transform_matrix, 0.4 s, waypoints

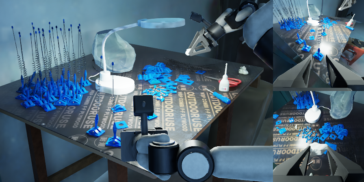R 463 -173 141, 58 46 -67, 62 -78 0, 50. L 256 315 70, 69 -63 -35, -67 -74 1, 41. Camera -210 805 486, 64 -65 -40, -71 -70 -1
right matrix: 0.528 0.623 0.577 0.463 0.416 -0.782 0.463 -0.173 0.740 -0.005 -0.673 0.141; gripper: 0.050
left matrix: 0.259 -0.674 0.692 0.256 -0.230 -0.739 -0.634 0.315 0.938 0.005 -0.347 0.070; gripper: 0.041

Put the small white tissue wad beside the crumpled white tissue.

right matrix: 0.610 0.487 0.625 0.444 0.337 -0.873 0.351 -0.333 0.717 -0.003 -0.697 0.141; gripper: 0.045
left matrix: 0.260 -0.674 0.692 0.256 -0.230 -0.739 -0.633 0.316 0.938 0.005 -0.347 0.070; gripper: 0.042
